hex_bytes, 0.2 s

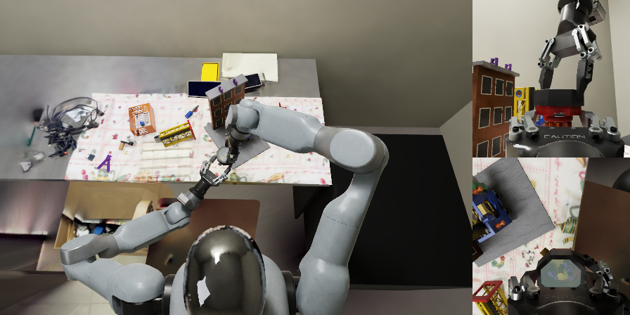R -41 1041 499, -26 97 -1, 6 1 -100, 72. L -44 1066 499, 63 -23 74, 76 1 -65, 65. Camera 1221, 0 90 43, 100 0 0

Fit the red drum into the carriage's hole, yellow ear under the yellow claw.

800800800800800800B008008008008008008003BB
